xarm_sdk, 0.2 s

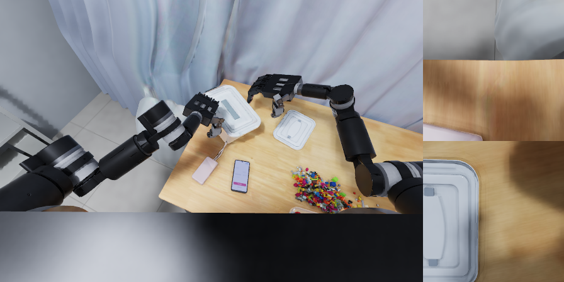R 699 -284 203, -28 62 -73, 90 -8 -42, 117, tips -36 84 169, 53 207 224, 65 237 201, 61 255 169. L 578 30 209, 4 -69 -72, -75 -50 43, 113, tips -30 -93 164, 28 -207 206, 43 -241 185, 41 -258 152. Base. Camera 114 1 898, 50 1 -86, 1 -100 0
right.set_servo_cartesian([698.9, -284.2, 203.2, -149.9, -32.7, 67.5])
right.set_gripper_position(850)
right.move_thumb(-36.0, 84.0, 168.6)
right.move_index(52.9, 206.6, 224.4)
right.move_middle(65.5, 237.1, 201.2)
right.move_ring(61.4, 255.5, 168.6)
left.set_servo_cartesian([577.9, 29.5, 209.1, 149.3, -32.7, -38.7])
left.set_gripper_position(789)
left.move_thumb(-30.4, -92.8, 163.7)
left.move_index(28.3, -206.9, 205.5)
left.move_middle(42.7, -241.1, 184.6)
left.move_ring(40.8, -258.4, 152.0)
base.move(0.0, 0.0, 0.0)

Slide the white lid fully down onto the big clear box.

right.set_servo_cartesian([699.6, -283.5, 208.2, -149.2, -32.4, 67.5])
right.move_thumb(-36.7, 84.1, 167.9)
right.move_index(51.2, 206.5, 224.4)
right.move_middle(64.9, 237.0, 201.2)
right.move_ring(60.9, 255.4, 168.6)
left.set_servo_cartesian([579.7, 30.2, 214.1, 148.8, -32.3, -38.4])
left.set_gripper_position(790)
left.move_thumb(-30.2, -92.9, 163.7)
left.move_index(28.3, -206.6, 205.3)
left.move_middle(42.3, -240.9, 184.5)
left.move_ring(40.4, -258.2, 151.9)
